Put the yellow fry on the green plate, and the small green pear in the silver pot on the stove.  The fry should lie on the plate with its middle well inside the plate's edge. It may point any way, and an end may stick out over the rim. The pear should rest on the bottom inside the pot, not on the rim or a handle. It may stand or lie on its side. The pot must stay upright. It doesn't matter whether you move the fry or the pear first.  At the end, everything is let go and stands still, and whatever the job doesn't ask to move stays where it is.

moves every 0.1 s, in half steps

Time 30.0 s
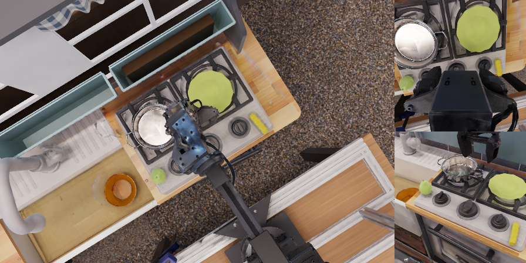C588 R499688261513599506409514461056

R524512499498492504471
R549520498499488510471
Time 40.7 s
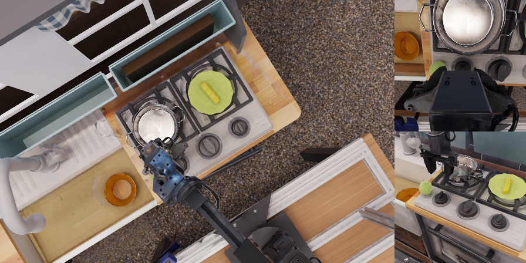C588 R483702241502600498417500444041

R460514435500502500500
R475518459500502500500
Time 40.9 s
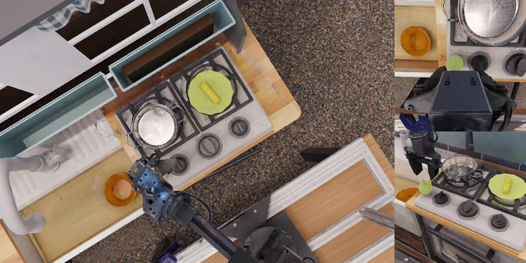C588 R479703235501600499417500445041

R489516476
R496508487
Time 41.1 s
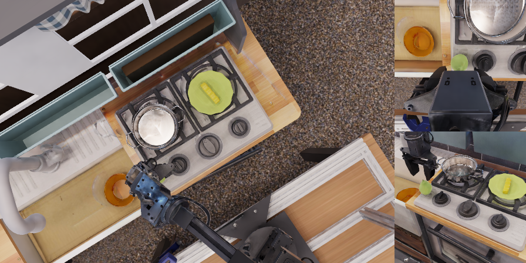C588 R478703233501600499416500445041

R497504494
R500502498
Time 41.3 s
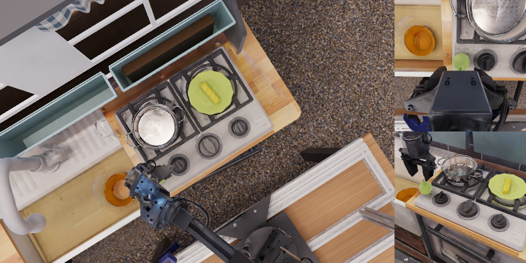C588 R478703233501600499416500445041

hold
hold
R500520500
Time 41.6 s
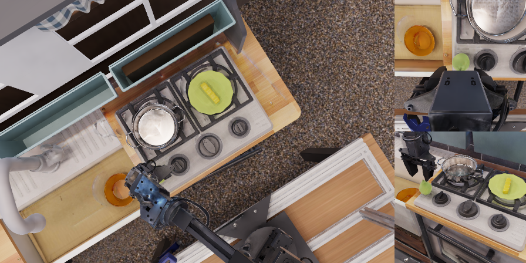C588 R477704233500600500416500445041

R500538500
R504546497
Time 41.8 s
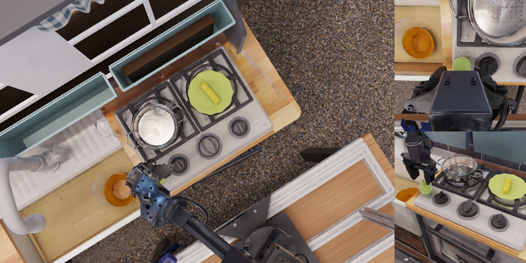C588 R477708233500600500416500445041

R504542497
R504532497
